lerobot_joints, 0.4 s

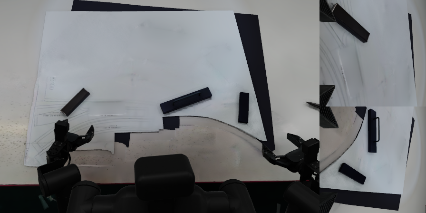R joints 32 -22 -79 -152 -19 73 80, 260 -442 235, 75 31 -58, 36 -93 -4, 108. L joints 21 12 29 -155 -6 73 -47, 375 335 112, 80 -20 -56, -25 -97 -1, 108. Camera -10 14 1257, 37 -2 -93, -2 -100 1
{"right_j1.pos": 32.5, "right_j2.pos": -21.9, "right_j3.pos": -79.2, "right_j4.pos": -152.3, "right_j5.pos": -18.5, "right_j6.pos": 73.3, "right_j7.pos": 79.8, "right_grip.pos": 100, "left_j1.pos": 21.4, "left_j2.pos": 11.9, "left_j3.pos": 28.9, "left_j4.pos": -154.7, "left_j5.pos": -5.5, "left_j6.pos": 72.5, "left_j7.pos": -47.3, "left_grip.pos": 100}

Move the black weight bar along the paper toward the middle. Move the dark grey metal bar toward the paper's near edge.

{"right_j1.pos": 35.8, "right_j2.pos": -24.8, "right_j3.pos": -73.1, "right_j4.pos": -145.7, "right_j5.pos": -15.6, "right_j6.pos": 55.3, "right_j7.pos": 80.8, "right_grip.pos": 100, "left_j1.pos": 19.1, "left_j2.pos": 15.7, "left_j3.pos": 28.4, "left_j4.pos": -152.2, "left_j5.pos": -5.2, "left_j6.pos": 74.0, "left_j7.pos": -48.6, "left_grip.pos": 100}
